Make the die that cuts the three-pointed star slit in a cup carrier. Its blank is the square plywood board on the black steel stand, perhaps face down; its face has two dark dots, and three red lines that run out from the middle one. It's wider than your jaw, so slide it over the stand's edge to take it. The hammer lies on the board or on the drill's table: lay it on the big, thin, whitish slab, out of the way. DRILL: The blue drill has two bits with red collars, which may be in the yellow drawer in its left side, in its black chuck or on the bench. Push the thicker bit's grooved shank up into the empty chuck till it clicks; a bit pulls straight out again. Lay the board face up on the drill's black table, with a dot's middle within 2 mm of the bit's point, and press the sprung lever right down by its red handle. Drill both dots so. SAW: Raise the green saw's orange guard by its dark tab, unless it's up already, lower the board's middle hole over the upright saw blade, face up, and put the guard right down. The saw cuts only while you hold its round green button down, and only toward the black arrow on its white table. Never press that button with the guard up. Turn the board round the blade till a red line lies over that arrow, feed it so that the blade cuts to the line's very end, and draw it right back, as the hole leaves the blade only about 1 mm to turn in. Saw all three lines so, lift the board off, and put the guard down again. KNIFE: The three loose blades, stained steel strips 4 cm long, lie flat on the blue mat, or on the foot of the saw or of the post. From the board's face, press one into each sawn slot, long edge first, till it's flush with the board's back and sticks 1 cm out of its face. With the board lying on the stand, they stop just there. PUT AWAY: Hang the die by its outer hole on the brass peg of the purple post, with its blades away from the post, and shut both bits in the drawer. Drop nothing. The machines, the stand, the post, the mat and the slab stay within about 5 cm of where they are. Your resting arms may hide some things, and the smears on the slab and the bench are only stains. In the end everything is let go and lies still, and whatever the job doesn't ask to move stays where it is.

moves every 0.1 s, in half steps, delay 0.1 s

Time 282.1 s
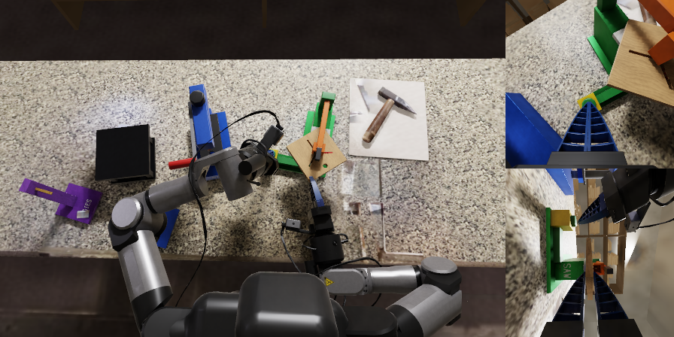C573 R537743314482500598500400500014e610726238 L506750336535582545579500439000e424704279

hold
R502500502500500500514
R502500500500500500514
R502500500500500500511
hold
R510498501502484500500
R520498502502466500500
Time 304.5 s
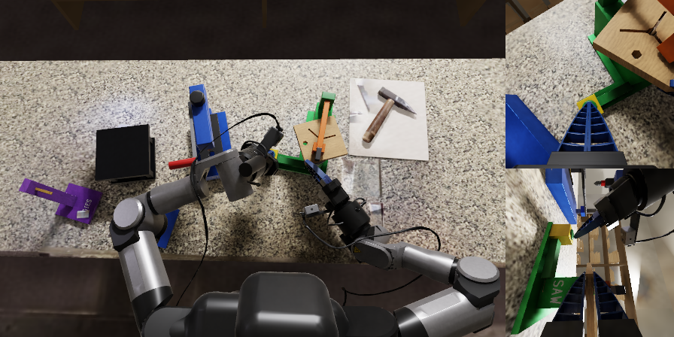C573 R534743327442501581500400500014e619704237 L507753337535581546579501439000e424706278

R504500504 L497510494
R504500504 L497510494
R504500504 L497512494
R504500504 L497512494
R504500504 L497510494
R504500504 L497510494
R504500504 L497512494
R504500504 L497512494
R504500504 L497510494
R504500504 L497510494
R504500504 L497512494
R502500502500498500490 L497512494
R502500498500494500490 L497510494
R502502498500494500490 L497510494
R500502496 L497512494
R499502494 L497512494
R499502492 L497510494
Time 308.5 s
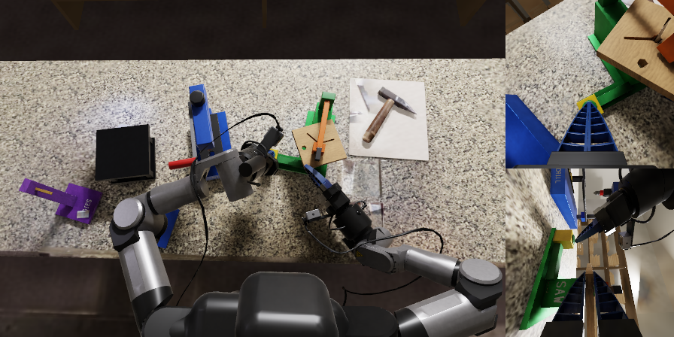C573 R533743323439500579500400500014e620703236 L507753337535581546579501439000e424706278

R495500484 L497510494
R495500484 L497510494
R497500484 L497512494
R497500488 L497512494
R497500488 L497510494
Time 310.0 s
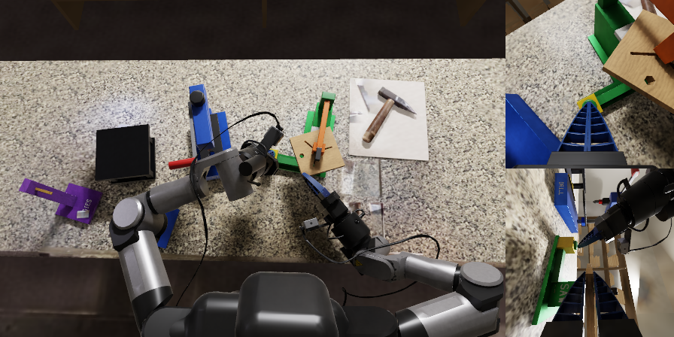C573 R532743317438500579500400500014e621703234 L507752337535582546579500439000e424705278

L500496496
R502502498 L500494496
L500492498
R500502498 L500492498
L500492500
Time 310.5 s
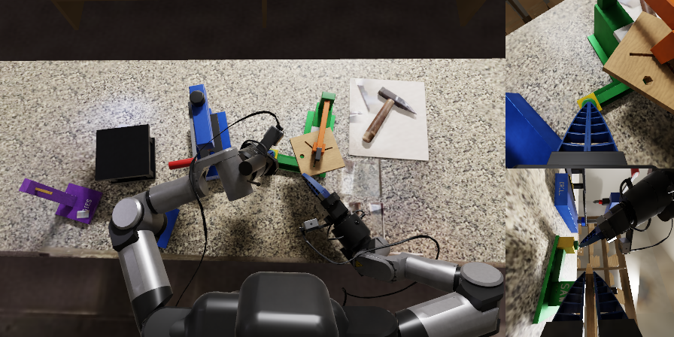C573 R532743316438500579500400500014e621703234 L506751336535582545579500439000e424704278

R500500498 L500494498
L502496498
hold
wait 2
R502500500500500500520
R502500500500500500520
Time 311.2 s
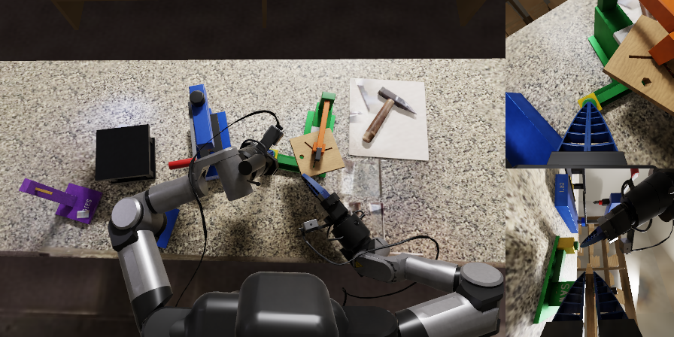C573 R531743316438500579500400500017e621703234 L506750336535582545579500439000e424704279

R502500502500500500516
hold
hold
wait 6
R511500487e505492489
R531500461e514476473
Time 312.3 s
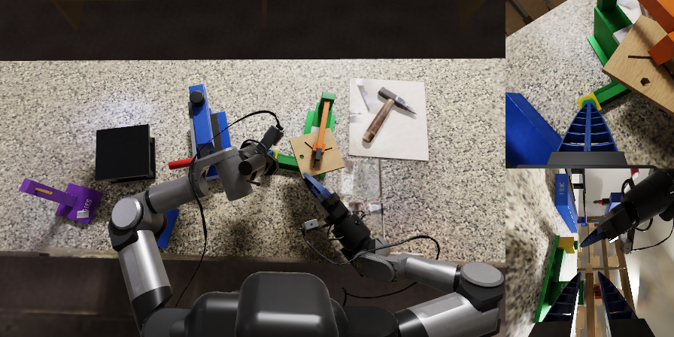C573 R532743316438499579500400499033e621702233 L506750336535582545579500439000e424704279

R536504452e515470468
R521508472e508484481
R505504489
hold
hold
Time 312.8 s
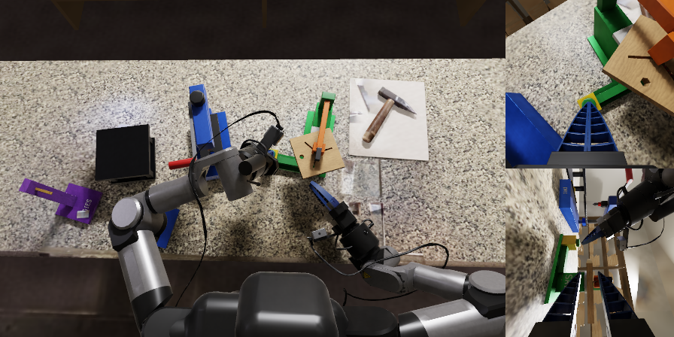C573 R537743310438500579500400500033e623699229 L506750336535582545579500439000e424704279

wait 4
R504494502e502494500
R513478509502498500500e504476498
R522456516e506454495
R532436521504496502500e507434489
R538418521504494502500e504420482
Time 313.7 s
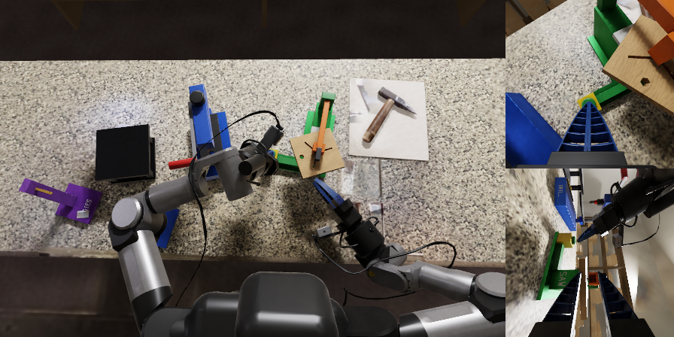C573 R540737311437499578501400500033e624692228 L506750336535582545579500439000e424704279

R544408522504494500500e501410472
R544398518506496497500e496408462
R543396514e492412453
R541400506e487420447
R536408503e483432447
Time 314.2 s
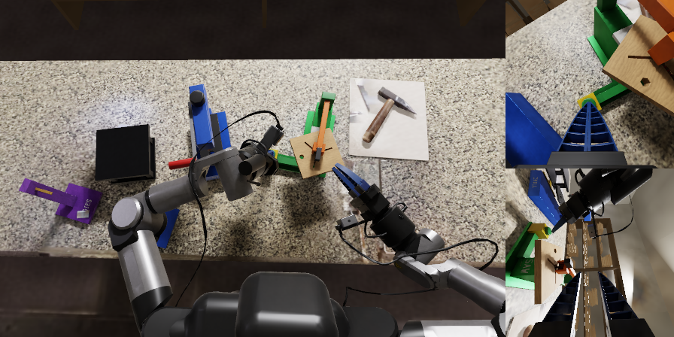C573 R551714315435497576502400498033e623671220 L506750336535582545579500439000e424704279

R530420499502502500500e483448451
R524440496e486462461
R514462497e492478475
R506484499e497492492
R500496500
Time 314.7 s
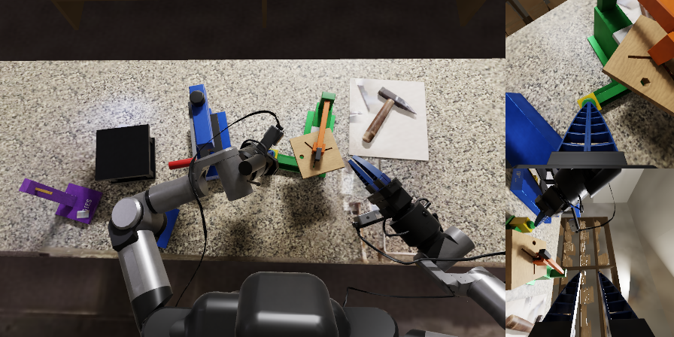C573 R557699315435497576502400498033e620660210 L506750336535582545579500439000e424704279

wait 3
R500498502e500502502
R500494504500502504500e502504504
R501486510501502510500e503506506
R499480512499502514500e505508508
R502472518500504518500e505510510
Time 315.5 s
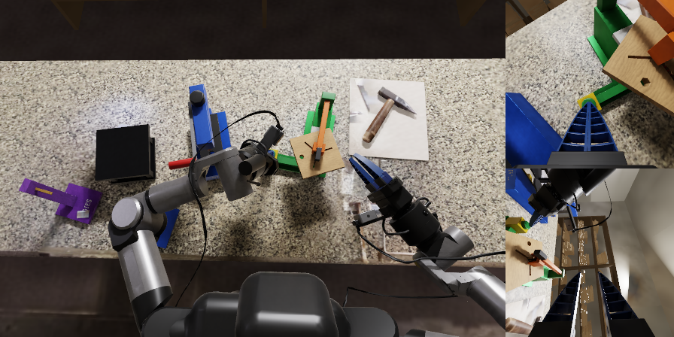C573 R557697316437494577506400498033e620661210 L506750336535582545579500439000e424704279

R504466522500506522500e505512512
R504464526500506526500e505514514
R505460528499506528500e506516518
R509458529499506530500e506516518
R511454531499506534500e506516520
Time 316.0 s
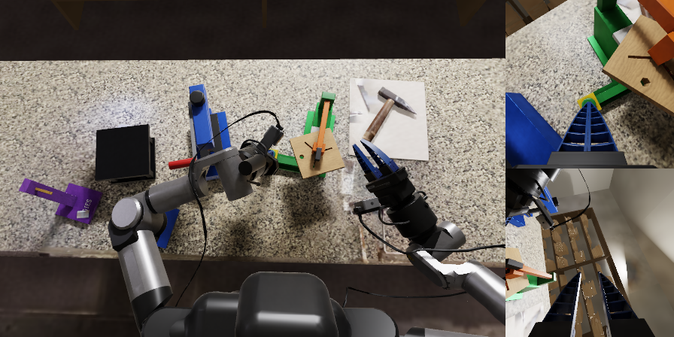C573 R559688322444482581528404498033e622664214 L506750336535582545579500439000e424704279

R513458535495508537500e504518524
R513460537496508539500e504518526
R513460537496506541500e503518530
R514466539494506543500e501516532
R516470541492508543500e499514534
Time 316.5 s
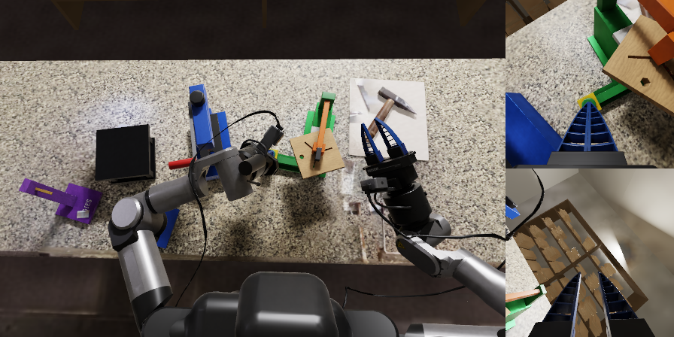C573 R564679331460469586560420499033e622668220 L506750336535582545579500439000e424704279

R512476541490508543500e497514536
R510482539488506543500e495512537
R506492540486506541500e494510539
R504500540484506542500e490508541
R496506539482506540500e488504543
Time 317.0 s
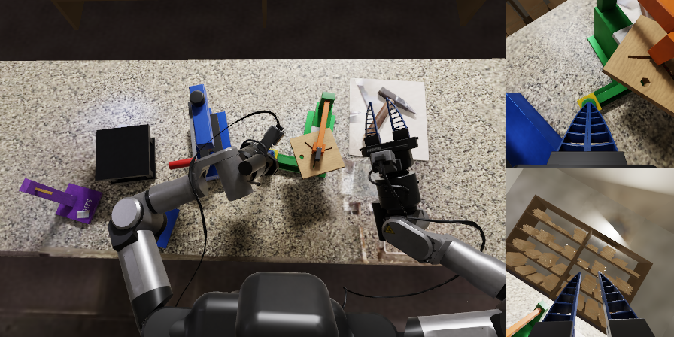C573 R569676342481468593586449501033e621671229 L506750336535582545579500439000e424704279

R491514537482506540500e486502545
R483520534479506538500e482500546
R479532530477506534500e480498544
R470534523477504532500e480494542
R466540519473504531500e478492540
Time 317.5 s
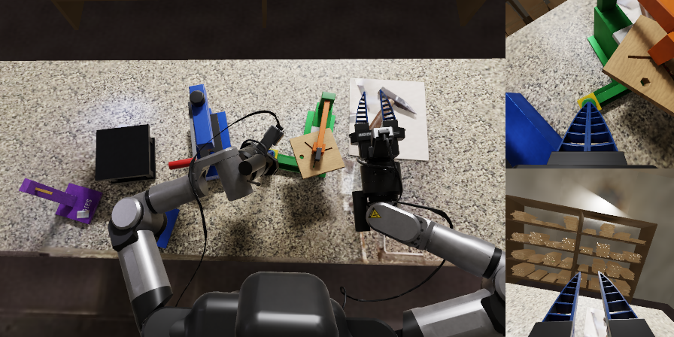C573 R566685351497487599599486501033e617671241 L506750336535582545579500439000e424704279

R461542514472504527500e474488541
R456542506474504523500e471486539
R454548498472504519500e469484539
R451550492469504517500e469482535
R452548484471504515500e467480533
